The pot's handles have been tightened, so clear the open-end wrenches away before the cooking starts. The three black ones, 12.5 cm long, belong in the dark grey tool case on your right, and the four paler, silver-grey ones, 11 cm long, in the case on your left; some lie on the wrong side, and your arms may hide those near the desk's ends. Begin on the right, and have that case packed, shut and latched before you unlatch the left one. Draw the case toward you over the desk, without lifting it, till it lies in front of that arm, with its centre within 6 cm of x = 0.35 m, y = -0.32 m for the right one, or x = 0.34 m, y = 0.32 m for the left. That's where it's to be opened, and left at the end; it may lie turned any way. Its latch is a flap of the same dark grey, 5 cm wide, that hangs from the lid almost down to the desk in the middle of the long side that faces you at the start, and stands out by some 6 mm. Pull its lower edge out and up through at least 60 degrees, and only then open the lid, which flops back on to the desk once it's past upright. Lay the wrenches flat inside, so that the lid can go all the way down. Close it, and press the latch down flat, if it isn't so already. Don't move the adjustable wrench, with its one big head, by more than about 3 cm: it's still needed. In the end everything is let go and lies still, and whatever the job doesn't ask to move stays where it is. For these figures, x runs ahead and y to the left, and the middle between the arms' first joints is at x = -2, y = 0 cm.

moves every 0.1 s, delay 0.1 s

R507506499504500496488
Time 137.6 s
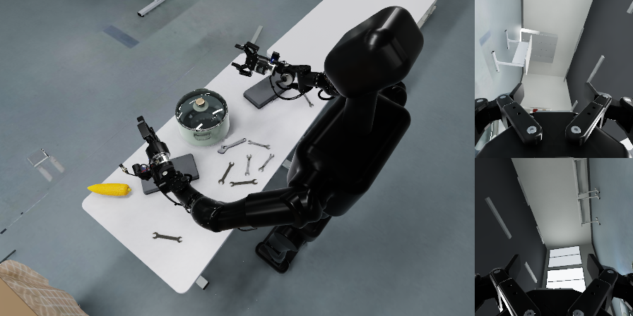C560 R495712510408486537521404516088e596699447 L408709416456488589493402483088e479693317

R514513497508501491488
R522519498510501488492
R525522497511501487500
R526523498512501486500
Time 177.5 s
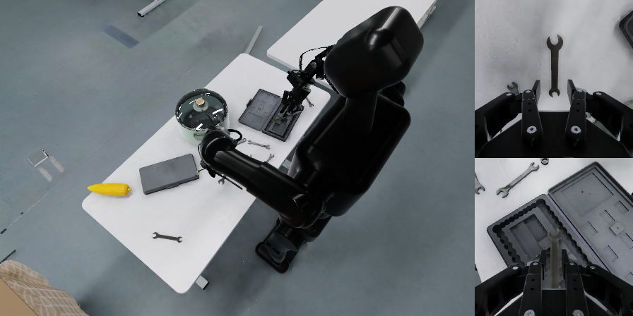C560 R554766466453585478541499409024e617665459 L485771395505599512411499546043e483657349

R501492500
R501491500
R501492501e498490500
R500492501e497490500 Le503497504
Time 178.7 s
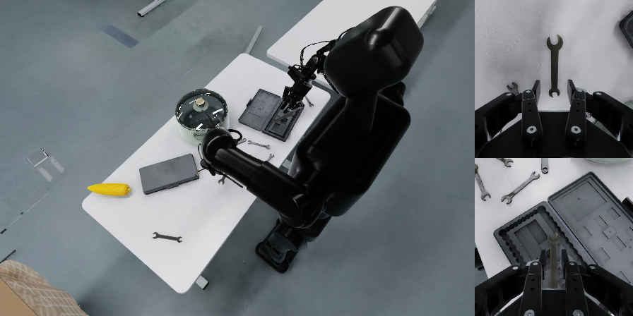C560 R554760466453585478540499409024e618660459 L485771395505599512411499546043e483657350

hold
L500512500
L500524500
L501525498
L500519499
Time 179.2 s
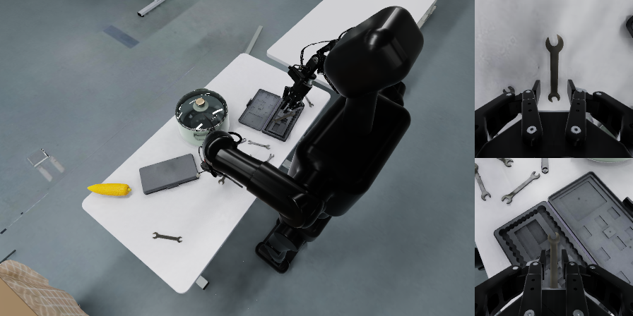C560 R554760466453585478540499409024e618660459 L485776395505599512411499546043e484661351

L499513500
L500509499
L500504499500500500460
L499502500500500500460
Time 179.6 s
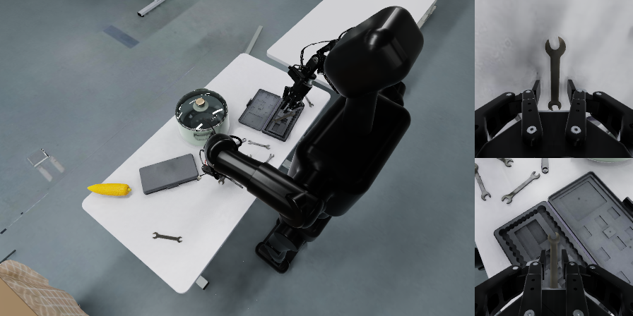C560 R554760466453585478540499409024e618660459 L485781395505599512411499546037e485665352

L499501500500500500470
L500501499500501500488
L500501499500501500488
L500501499500500500488
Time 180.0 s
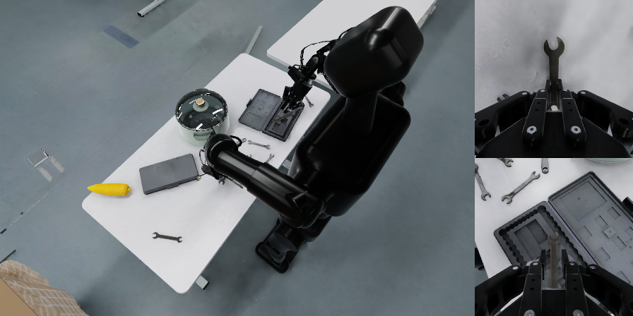C560 R554760466453585478540499409024e618660459 L485781395505599512411499546012e485665352

L500488499
L500476499
L497468503e493476490
L497468502e495476490
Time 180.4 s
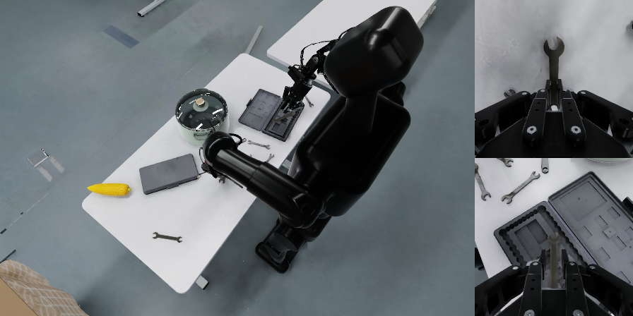C560 R554760466453585478540499409024e618660459 L485775394506599511412500547012e484661351

L499480502
L499493502
hold
hold
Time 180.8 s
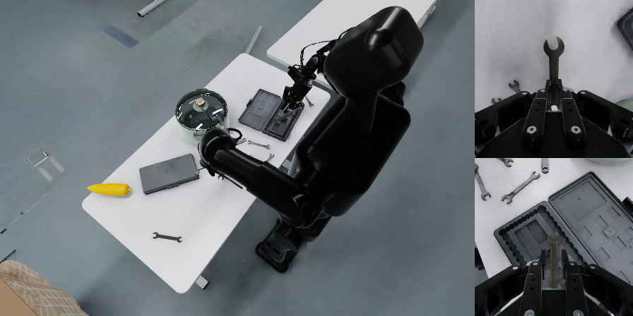C560 R554760466453585478540499409024e618660459 L485769395505599512412499547012e483655349

L509499494500503500490
L518499488500505500490
L525498484500507500490
L528498482500509500490
L526498483500508500490
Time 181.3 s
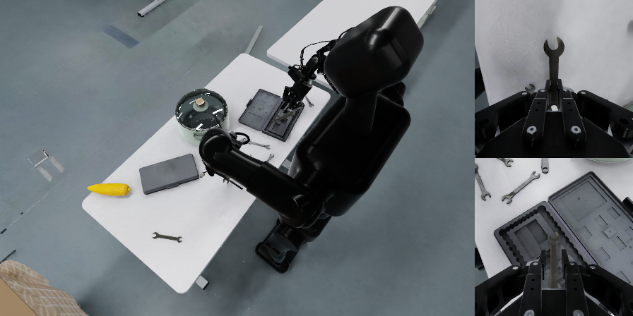C560 R554760466453585478540499409024e618660459 L492769389506599511416499554012e482653348

L526499483501508500490
L528500482501509500490
Re494496500 L526500483500508499490
R495499490500499500517e492494500 L519508488500506499490
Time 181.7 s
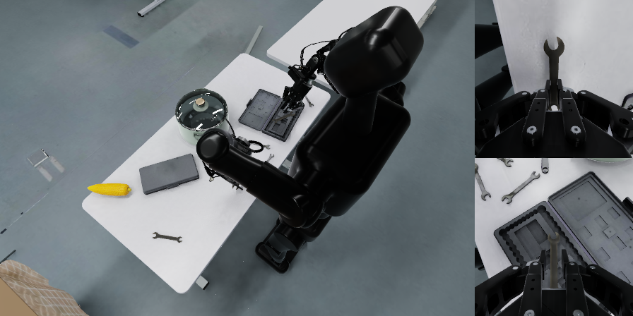C560 R555761466453586478540498408024e618660459 L503769381507599510423499563012e482652347

R486497480501497500517 L515517491500504500490e503512508
R485497471500496500510 L510521493e503516508
R484497468499495500500 L505519496
R484497468499495500500 L500518500
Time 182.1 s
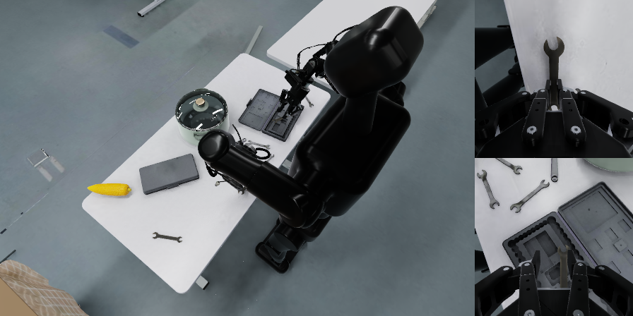C560 R550760458454586477544499410040e615658459 L508775378508599510426500567012e483656349

R484497468500496500500 L500513500
R484497467500496500500 L500509500
R483497466500495501500 L499507500
R490499479 L499505500
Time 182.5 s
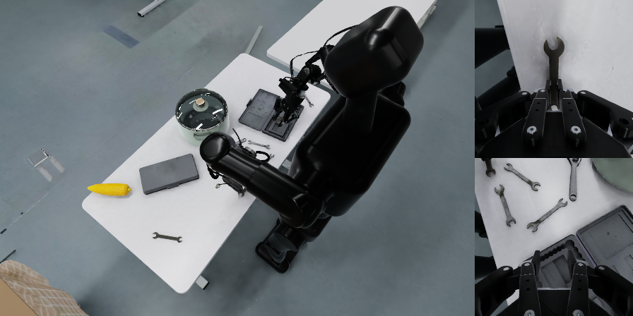C560 R543758445456586474549499413040e611657459 L508780378508599510426500567012e483660350

R491500478499497500500 L499502500500501500514e497505496
R487500473500497499500 L500501500500501500514e496504495
R484499465499496500500 L500500501501499500511
R490500478
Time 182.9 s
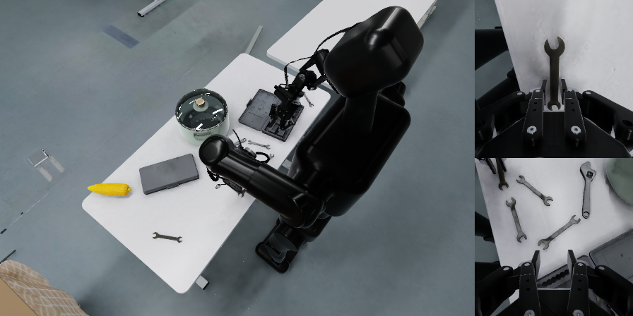C560 R538758435457586472553499415040e606657459 L508781378508599510426499567024e482661349

R491501479500497499500 L500491500
R487502473500497499500 L499482500
R484501465499495500500 L498478501
R492503478500497500500 L499486501
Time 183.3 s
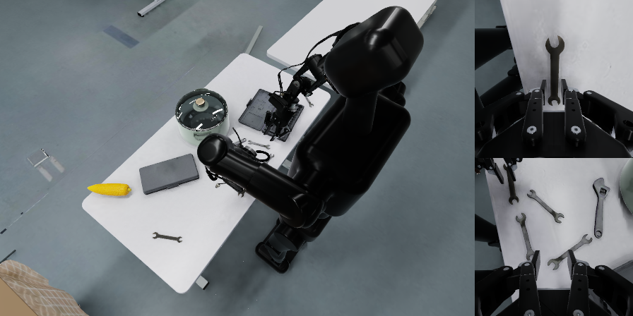C560 R532758425458586470557499418040e599658458 L508776378508599510426499567024e482658348

R492504478500497500500 L492488496500503502519
R488505473500497499500 L484485490500507503519
R486505465499495499500 L479482487500508503512
R493505478499497499500 L487488493500504502500
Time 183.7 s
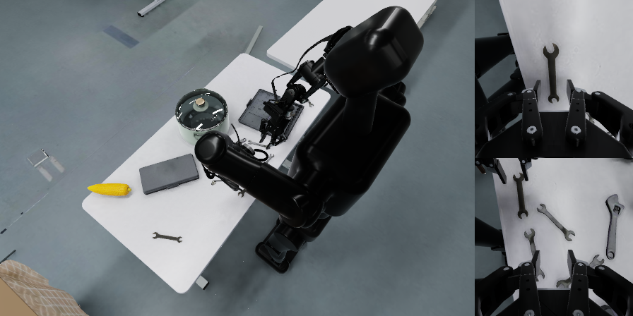C560 R527759415459585468561499420040e592660456 L504771375507599509431498572042e481652345

R492506479500498499500 L482494490501505503500
R488508474500497500500 L474496483501510504500
R486508465499495500500 L469495478500511505500e498485488
R493507479 L481496488500506503500e500490494
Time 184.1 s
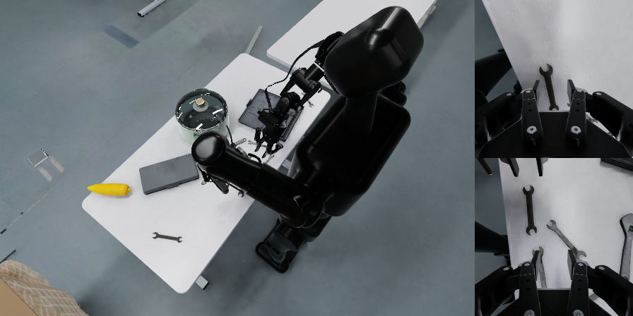C560 R521760405460585466564499423040e584663453 L496768370504599509440495580043e480647341

R493507479500497499500 L481496488500506503500
R489510474501497499500 L475496484501510504500
R486510466500496499500 L470495479500511505500
R493507478 L482496487500506503500
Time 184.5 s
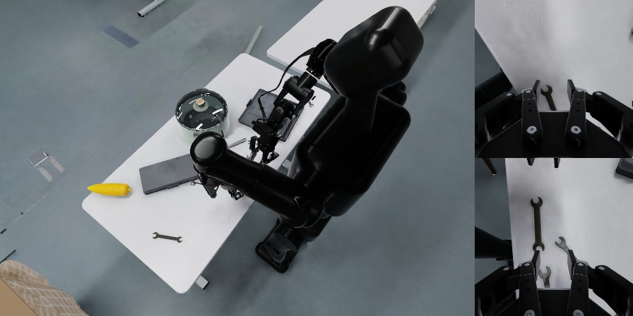C560 R516763395462586464568499426040e577667449 L486766364500600509451492587043e479642338

R493507479500497500500 L481496488500506503500
R489509475500497500500 L476496483500511504500
R487510468500496499500e482518482 L469495479500511505500
R493507480e491515489 L481497489501506503500
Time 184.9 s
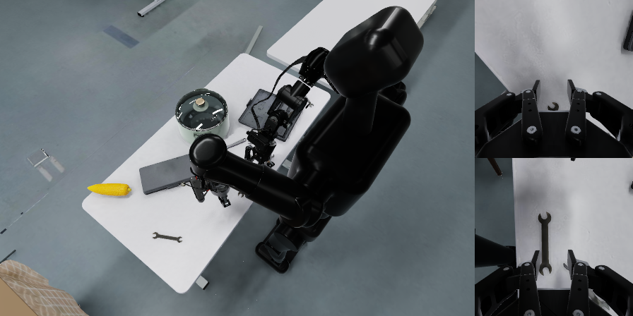C560 R511765386464585463571499429040e570671443 L477764358496600509464490593043e479639334

R498506486 L482497490501505503500
R497506489500499499500 L480497487501508503500
R496506488 L477496486501507503500e497497485
R497505490500498500500 L482497490501506503500
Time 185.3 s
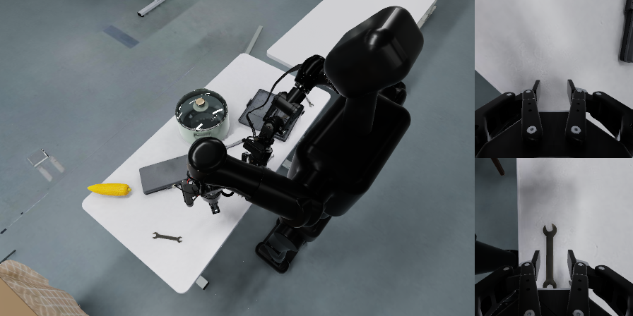C560 R508766380465586462572499431040e567675440 L468763352493599510475488596043e478638330

R499504493 L487498492500504502500
R500503496e502508500 L490498494500504501500
R501503499e504509502 L490498495501503502500
R503504501 L492499496501502502500
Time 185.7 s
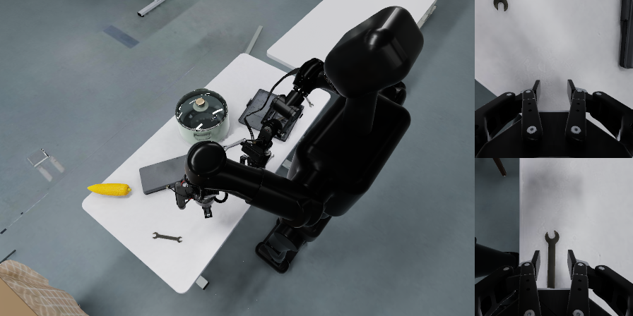C560 R507767377465585461574500433040e566677438 L463762349491599511482488598043e478637327

R502503502 L494499497501502501500
R501502501 L494499497501503501500
R501502501 L493499497
R502502501 L494499497500502501500
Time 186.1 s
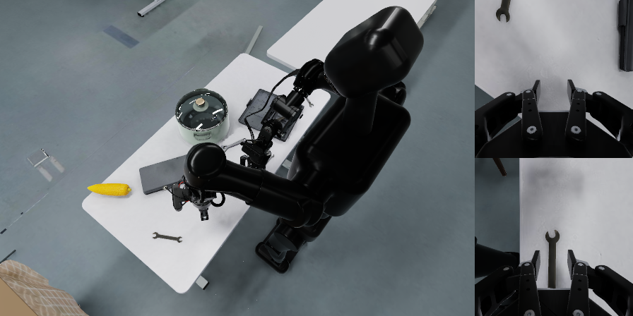C560 R507767377465586461573499432040e566679438 L460762347490599511486487598043e478637326

Re504506502 L496499499
Re504506502
hold
hold
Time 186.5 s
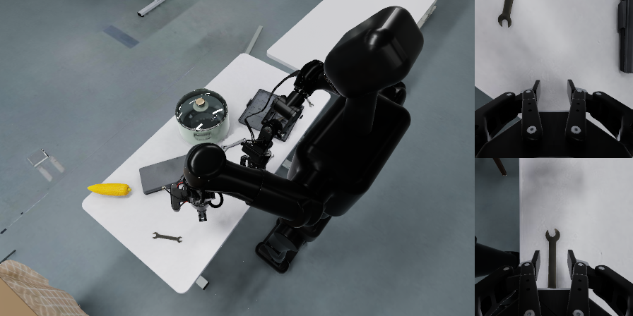C560 R508767377466586461573499432040e567680439 L459761347489599511487488598043e478636326

hold
hold
hold
hold
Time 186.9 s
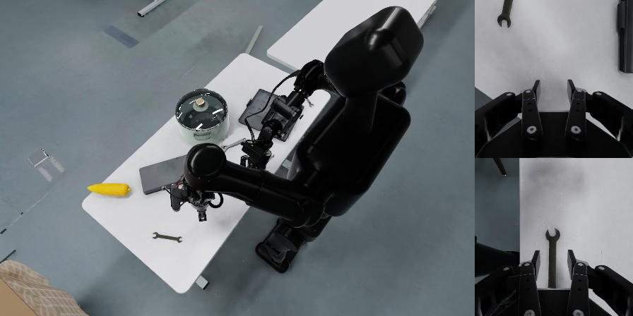C560 R508767377466586462573499432040e567680439 L459761347489599511487487598043e478636325

hold
hold
R500512500
R500524500
R501525499
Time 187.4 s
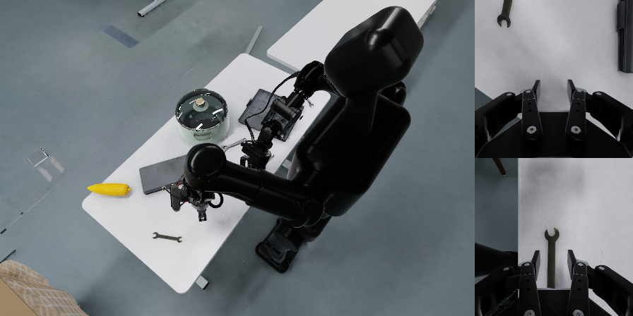C560 R507770378465586462573499432040e567681438 L459761347489599512487487598043e478636325

R501519498
R500513498
R501509499e504512498
R500504499500500500460e505509500
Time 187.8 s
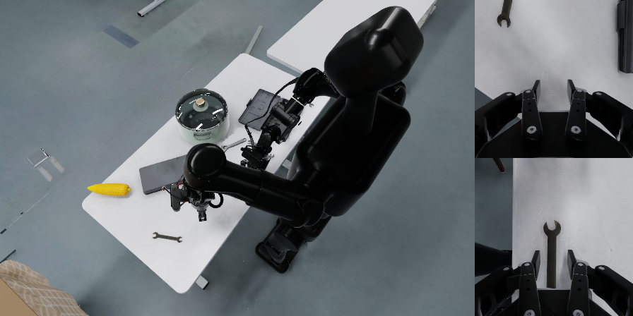C560 R507777377466586462574499432040e567686436 L459761347489599512487487598043e478636325

R501502500499501499460
R500501501500500500473
R499500501500500500488
R499500501500500500488
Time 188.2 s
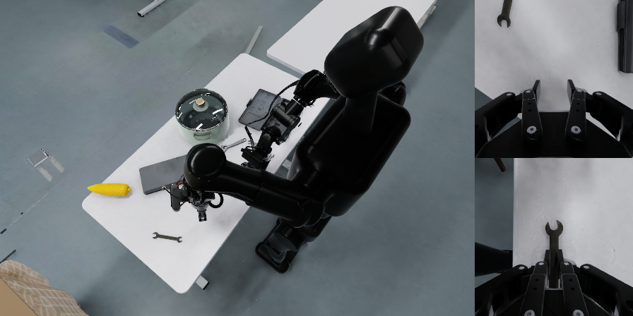C560 R508778377466586461574499432013e568688436 L459761347489599512487487598043e478636325

R499500501500501500488
R500488501
R500475500
R498468500
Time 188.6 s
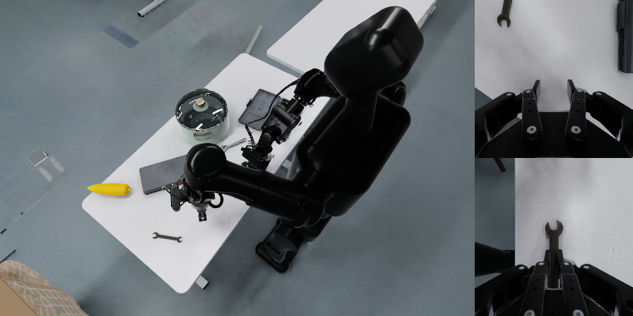C560 R508775377466586461573498432012e568687437 L459761347489599512487487598043e478636325

R498468502
R498481502
R498494502
hold
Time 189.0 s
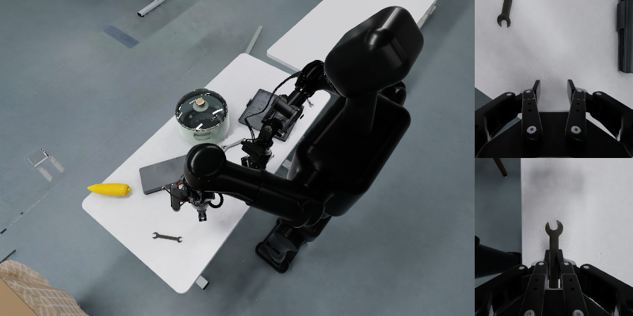C560 R508766377466586461573498432012e569681440 L459761347489599512487487598043e478637325

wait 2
R504499510 L490503493499503501500
R509499519500502500490 L480506486498507501500
R513500529500505500490 L474508479496508501500
R515500533500505500490 L471508478496508502500
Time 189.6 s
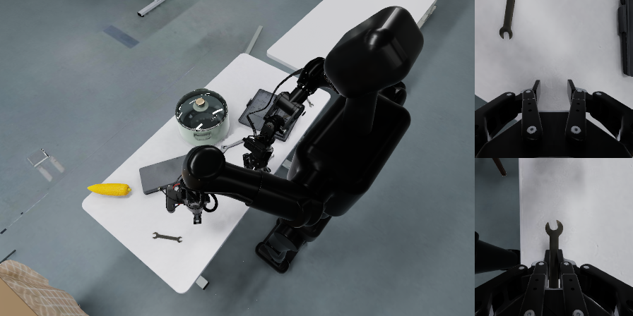C560 R510765382465585462572498431013e572680443 L454763344489599511495489599043e477638325

R516501534500505500490 L472508479496507502500
R516500534500505500490 L473508479496507502500
R517500534500505499490 L473508479496508502500
R517500535500505500490 L473508478496508502500
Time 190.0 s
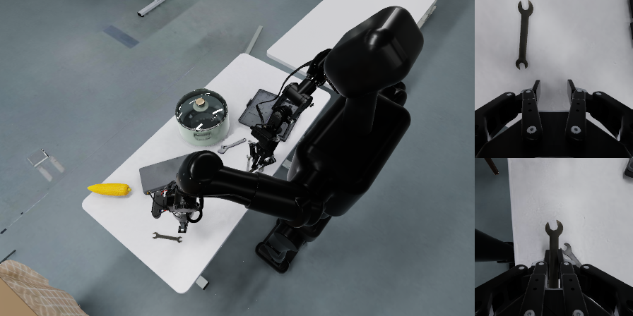C560 R517765394462585464567499426013e581677450 L442766337487599507507494600043e475643324

R511500523500504500490 L483505485497505501500
R512501523500504499490 L488504489498503501500
R514500527500504500490 L487504490498504501500
R517501535500505500490 L485505487497504501500
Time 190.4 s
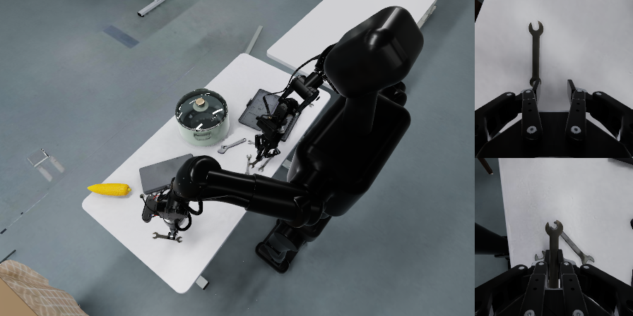C560 R522765405460585466563499423013e589675455 L435768331486599505515497599043e473647324

R512500523500504500490 L491503492498503500500
R512500523500504499490 L497501497
R514500527500504500490
R516501535501505500490
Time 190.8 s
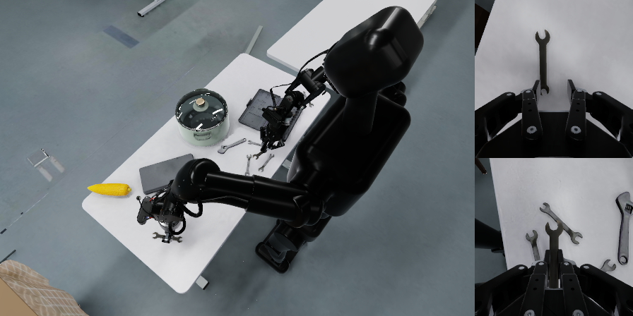C560 R527764415459585468559499419013e597672457 L432769329485599504518499598043e473650324

R512501523500504499490
R512500523500504499490
R514500528500504500490
R517501536501505500490
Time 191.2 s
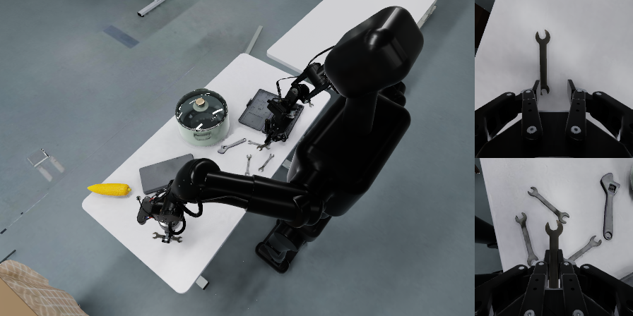C560 R533764425457585470555498416013e604669459 L432769329486599503519499598043e473650324

R512501523500504500490
R512500523500504500490
R515500528500504500490
R517501536500505499490
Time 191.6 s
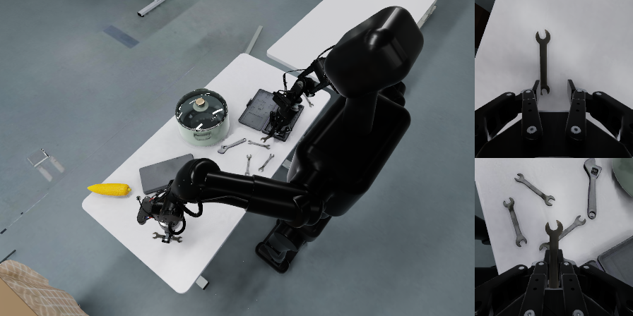C560 R538764436455585473550499414013e611667459 L432769329486599503519500598043e473650324

R512501523500504499490
R512501523501504500490
R515501527500504500490
R518502534500505499490
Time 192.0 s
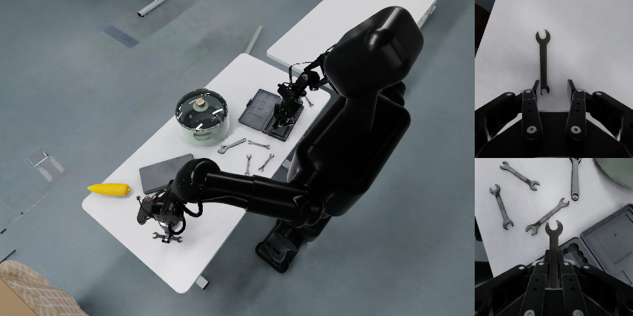C560 R543764446454585475545499411012e615666459 L432769329486599503519500598043e473650324

R514511528500504500490
R511520521500503500490
R508521509
R504517501
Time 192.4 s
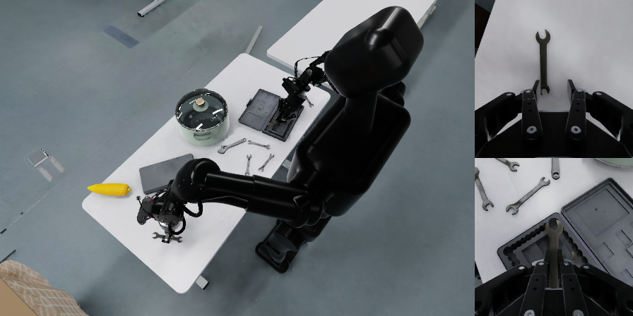C560 R548768457452585478541499409012e617668459 L432769329486599503519500598043e473650324

R501509497500500499514
R501504498500500499513
R500501499500500500510
hold
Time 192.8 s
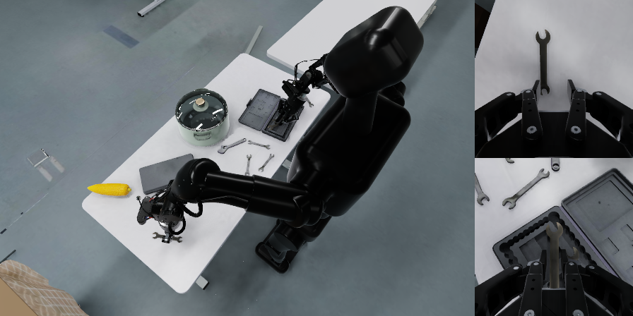C560 R548771457453586478540499408023e616670459 L432769329486599503519500598043e473650324

hold
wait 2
R501491499
R501484499
R499482502
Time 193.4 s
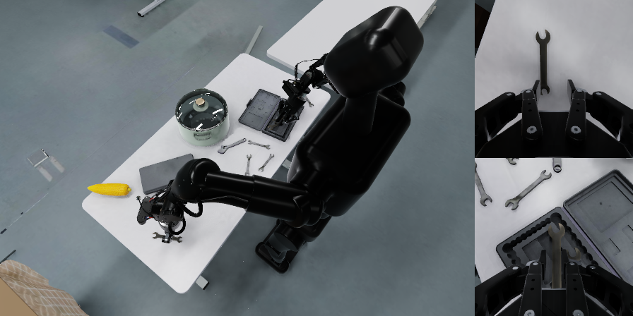C560 R549770456453586478540498409024e617669459 L432769329486599503519500598043e473650324

R498488503
R498490502
R499490501
R499490501
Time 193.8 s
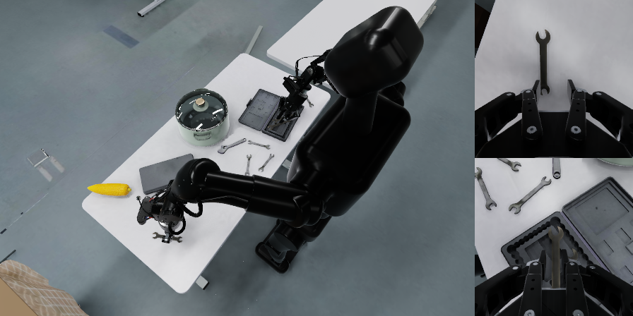C560 R549765456454586478540499409024e619666459 L432769329486599503519500598043e473650324

R499490502
R499490501
R498491501e498491500
R498492501e497491500
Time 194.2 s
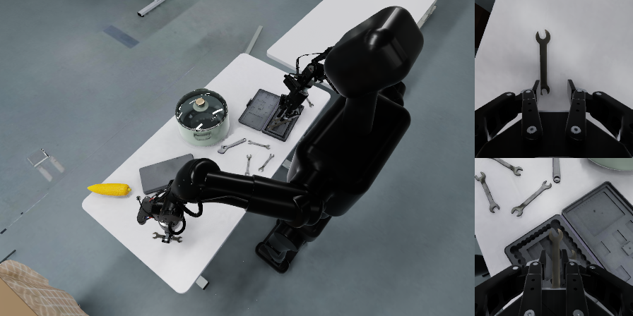C560 R549762456454586478540498408024e620664459 L432769329486599503519500598043e473650324

R497493502
R498496502
hold
hold
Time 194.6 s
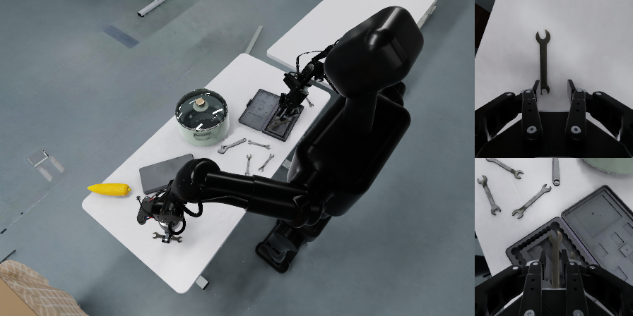C560 R549760456453586478540499409024e619662459 L432769329486599503519500598043e473650324

hold
L490505496
L481510493
L480519492
L483526494
L492522496
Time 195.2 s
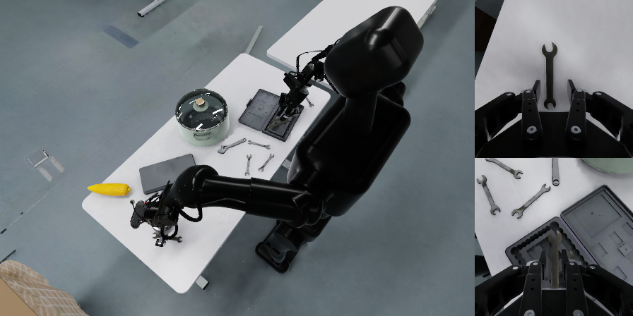C560 R549760457453586478540499409024e619661459 L424774327485599503519500598043e472658323

L499516499
L501510502
L501507502
L500503502501499500460
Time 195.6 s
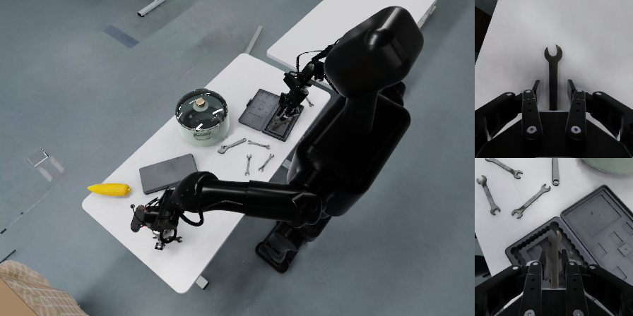C560 R549760457453586478540499409024e619661459 L423780326486599503519500598043e472665323

L500501501501499500460
L500500501500500500470
L500500501500500500488
L500500501500500500488
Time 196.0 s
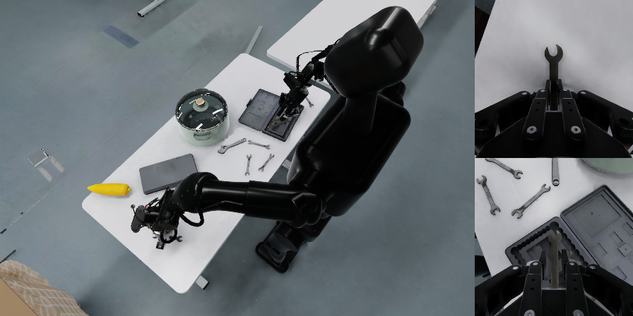C560 R549760457453586478540499409024e619661459 L423781326486599503519500598012e472665323

L500500501500500500488
L500488501
L500475501
L497468500
L497468500
L498481499
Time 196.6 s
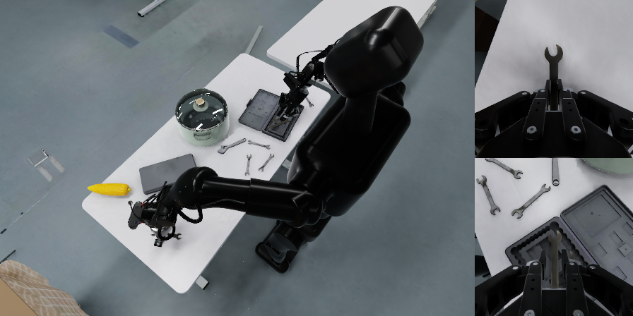C560 R549760457453586478540499409024e619661459 L424772326486599503519500598012e472658323

L499493499e500493494
hold
hold
hold
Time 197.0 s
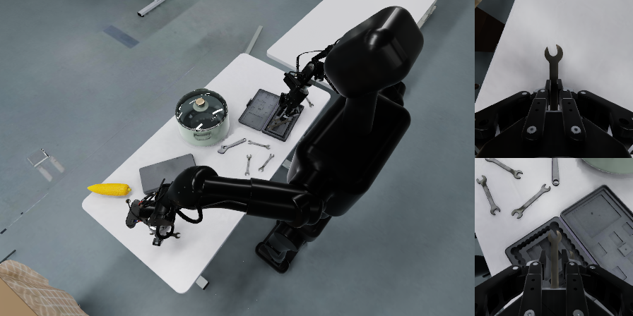C560 R549760457453586478540499409024e619661459 L424768326486599503519500598012e472654321

hold
L507499506500506501490
L515499511500512500490
L523500516501516499490
L525500517501518500490
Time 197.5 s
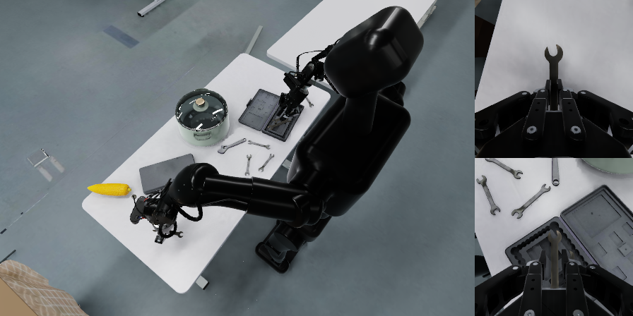C560 R549760457453586478540499409024e619661459 L428768329486599505530500595012e472651322

L527499518500518500490
L527499518500518500490
L527499519500519499490
L527500518500519499490
